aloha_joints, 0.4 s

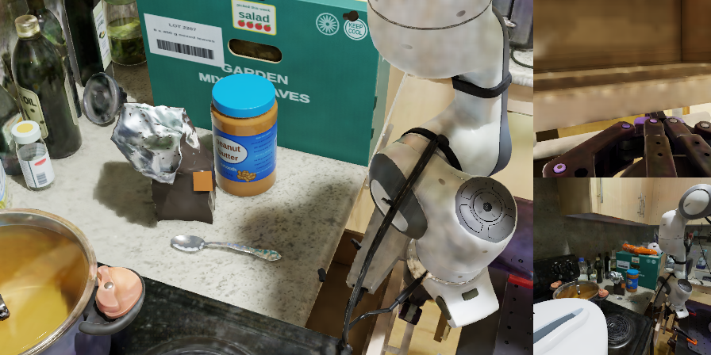R joints 16 32 -20 -152 -147 162 -33, 275 -82 -61, 20 -34 -92, -4 -94 34, 1. Camera 230 580 740, 29 -69 -67, -92 -39 0
[0.281, 0.566, -0.347, -2.651, -2.564, 2.834, -0.580, 0.01]

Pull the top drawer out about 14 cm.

[0.361, 0.506, -0.444, -2.703, -2.507, 2.921, -0.671, 0.00]
